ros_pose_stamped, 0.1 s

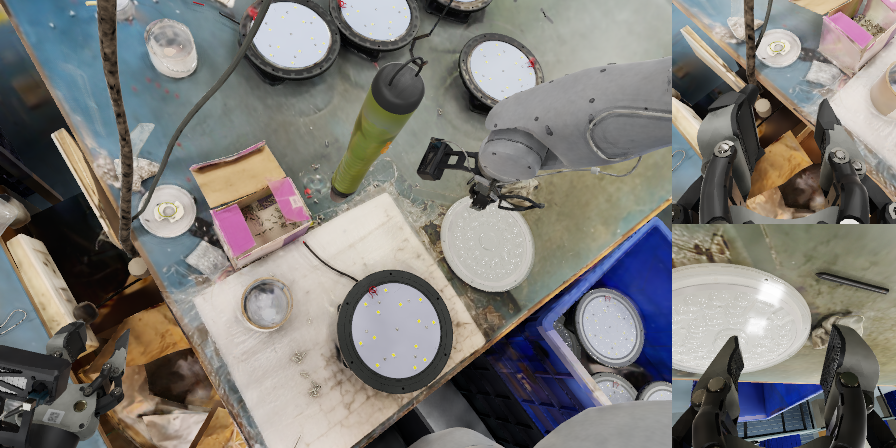R 348 -344 57, -12 -28 -95, 54 -82 17, 63. L 442 302 159, 65 -64 -40, -70 -71 0, 39. Camera 329 166 748, 14 -31 -94, -53 -82 19
right_pose: {position: {x: 0.3485, y: -0.3440, z: 0.0567}, orientation: {x: 0.950, y: 0.273, z: -0.095, w: 0.118}}
right_gripper: {position: 0.0625}
left_pose: {position: {x: 0.4424, y: 0.3024, z: 0.1589}, orientation: {x: 0.776, y: -0.315, z: 0.506, w: 0.208}}
left_gripper: {position: 0.0394}

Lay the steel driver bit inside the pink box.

right_pose: {position: {x: 0.3539, y: -0.3477, z: 0.0587}, orientation: {x: 0.923, y: 0.353, z: -0.095, w: 0.121}}
right_gripper: {position: 0.0528}
left_pose: {position: {x: 0.4424, y: 0.3022, z: 0.1587}, orientation: {x: 0.776, y: -0.315, z: 0.506, w: 0.208}}
left_gripper: {position: 0.0384}
